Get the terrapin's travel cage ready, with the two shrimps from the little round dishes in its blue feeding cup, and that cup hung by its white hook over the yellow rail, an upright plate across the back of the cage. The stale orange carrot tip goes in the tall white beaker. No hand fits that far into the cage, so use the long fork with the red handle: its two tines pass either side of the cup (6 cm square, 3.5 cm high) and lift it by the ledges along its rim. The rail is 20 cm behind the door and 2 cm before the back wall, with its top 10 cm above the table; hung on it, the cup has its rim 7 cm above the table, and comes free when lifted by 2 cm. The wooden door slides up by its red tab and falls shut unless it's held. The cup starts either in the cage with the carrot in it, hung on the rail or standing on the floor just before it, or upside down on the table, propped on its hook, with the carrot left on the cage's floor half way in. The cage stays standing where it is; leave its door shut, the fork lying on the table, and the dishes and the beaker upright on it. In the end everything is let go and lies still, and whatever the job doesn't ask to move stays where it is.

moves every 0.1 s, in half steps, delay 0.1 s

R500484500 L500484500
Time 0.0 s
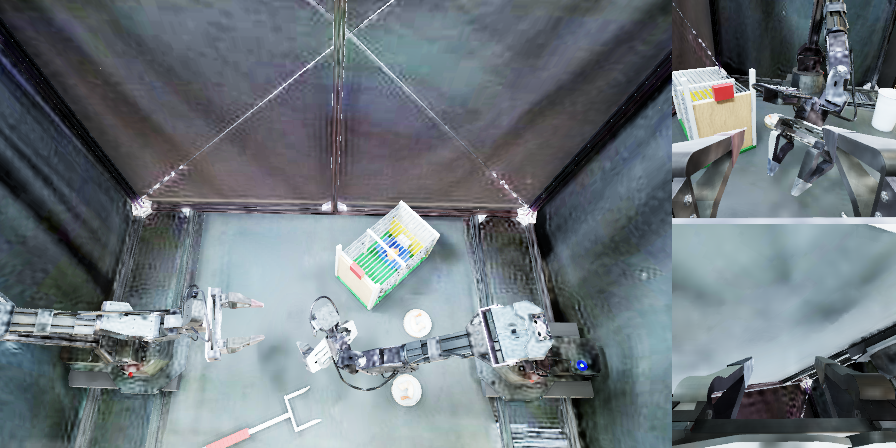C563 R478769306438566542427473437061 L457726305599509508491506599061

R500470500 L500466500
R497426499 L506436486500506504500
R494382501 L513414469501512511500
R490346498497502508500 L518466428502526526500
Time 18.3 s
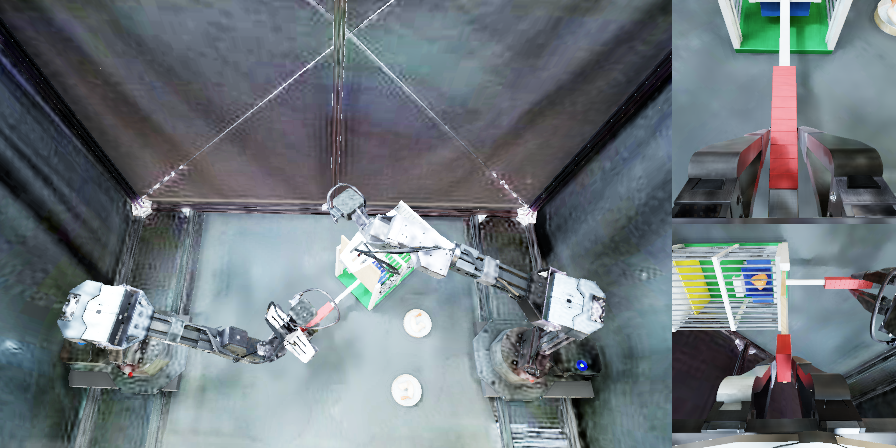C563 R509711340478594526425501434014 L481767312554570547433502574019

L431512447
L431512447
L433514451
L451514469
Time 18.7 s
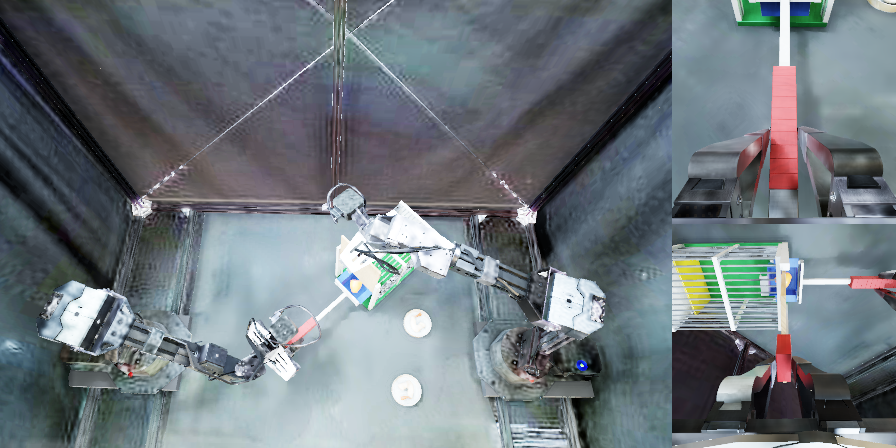C563 R509711340478594526425501434014 L472767304554570547433502574019

L456514475
L458516479
L460514478
L465514479
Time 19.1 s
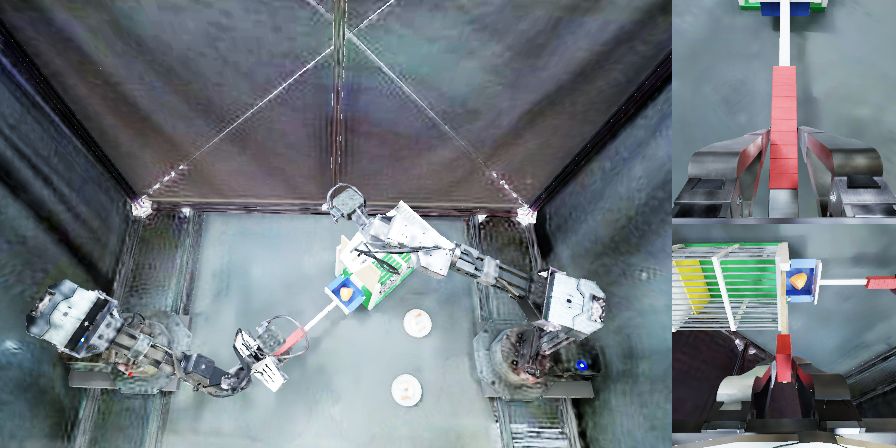C563 R509711340478594526425501434014 L466767299554570547433502574019

L472514489
L474516493
L474516493
L474514493
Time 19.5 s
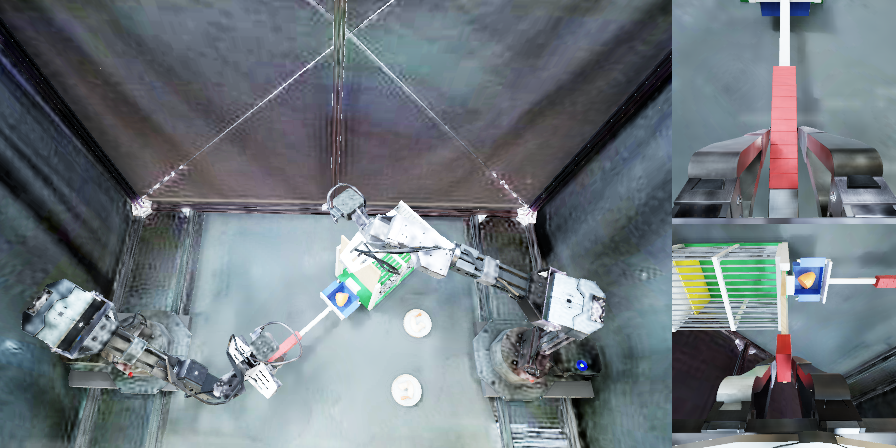C563 R509711340478594526425501434014 L463767296554570547433502574019

L474514493
L474514493
L479516497
L483516502504500504490
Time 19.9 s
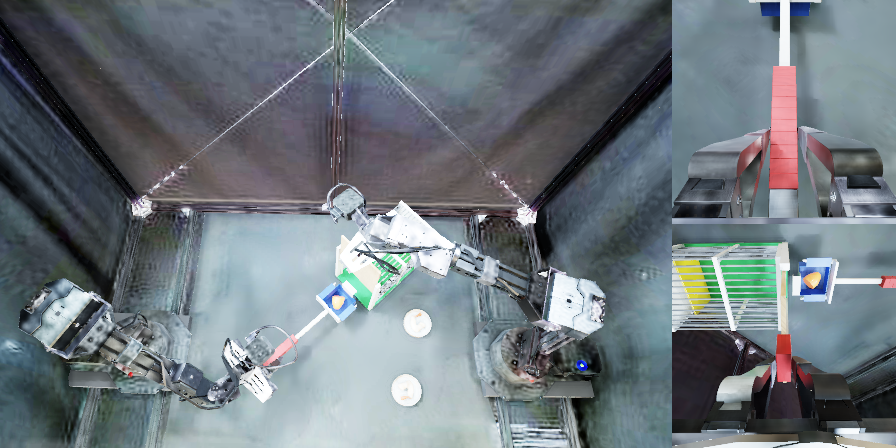C563 R509711340478594526425501434014 L461766294554570547433502574019

L487514504
L487514504504500504490
L487514504504500504490
L488514504504502504490
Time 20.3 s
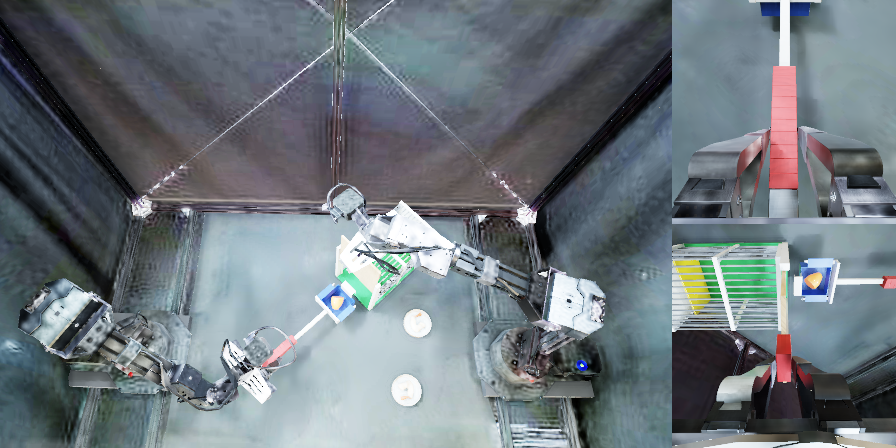C563 R509711340478594526425501434014 L460767294554570547433502574019

L491514504
L495510503
L498506501
hold
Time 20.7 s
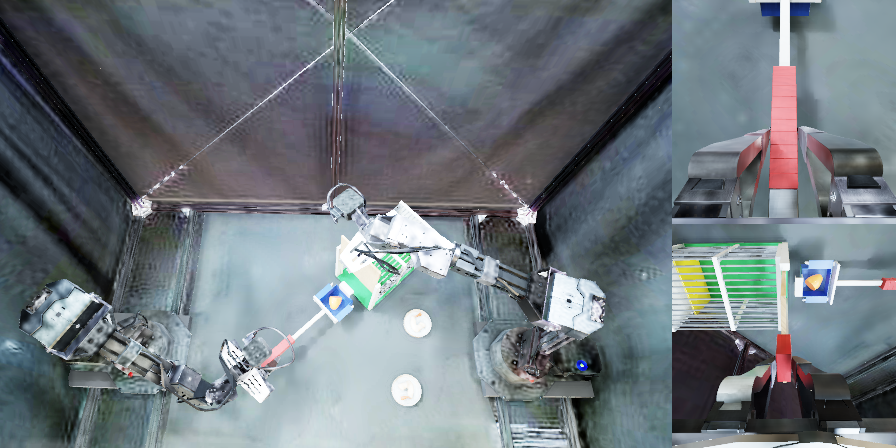C563 R509711340478594526425501434014 L459768294554570548433500574019

hold
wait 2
R500512500 L489502487500506500490
R500528500 L481502476500512500490
R500552500 L478502464500526500490
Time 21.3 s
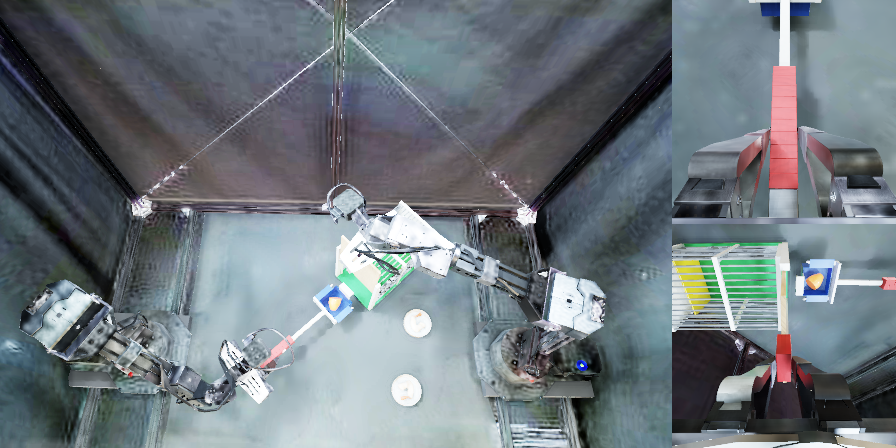C563 R509711340478594526425501434014 L458769293554570547435499576019

R500572500 L479500459497538499490
R500582500 L481502458497544499490
R500584500 L483502457499546498490
R500584500 L481504458502548499490
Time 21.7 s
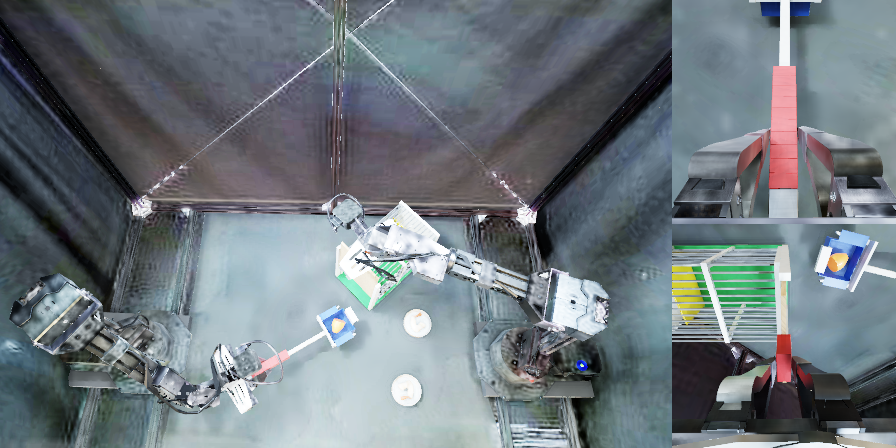C563 R509722340478594526425501434014 L454770287563570534453500588019

R500586500 L480506456500548500490
R500582500 L487518469500536500490
R500578500 L492528479500522500490
R500564500 L496528493500510500490
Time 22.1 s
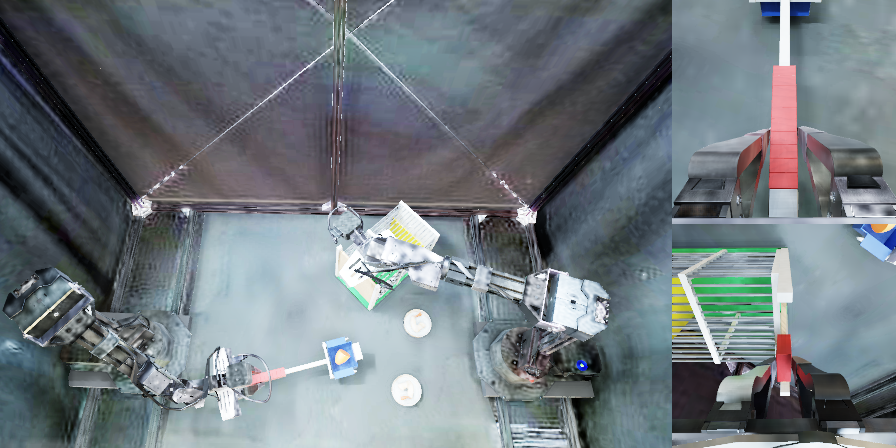C563 R509736340477594526425500433014 L451772280570570516477500597019

R500552500 L498524496
R500536500 L499522498
R500524500 L498524501
R500520500 L492522502
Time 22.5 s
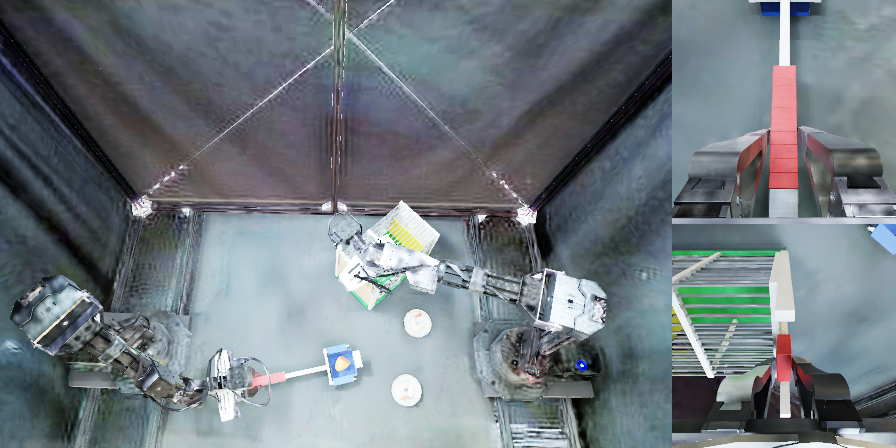C563 R509740340477594526425500433014 L451776279570570514479500598019

R500520500 L485518501
R502520499 L468512498
R500518500 L457506495
R500512500 L445502492
